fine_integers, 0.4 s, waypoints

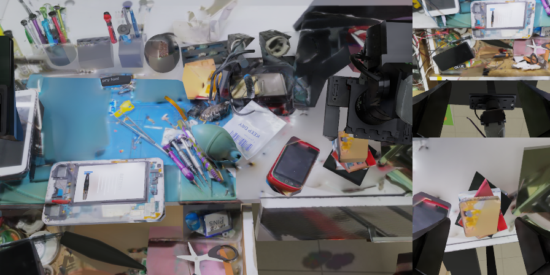R 413 -251 74, 45 -8 -89, -16 -99 1, 86. L 268 273 323, 47 1 -88, 0 -100 -1, 87. Camera -5 -1 721, 54 3 -84, 0 -100 -3
41307,-25065,7402,29975,-2343,7308,8637,26840,27284,32348,-30432,-28,-7559,8700

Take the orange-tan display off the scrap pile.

41410,-24854,5716,30092,-2238,7101,8692,26831,27281,32349,-30433,-26,-7556,8700
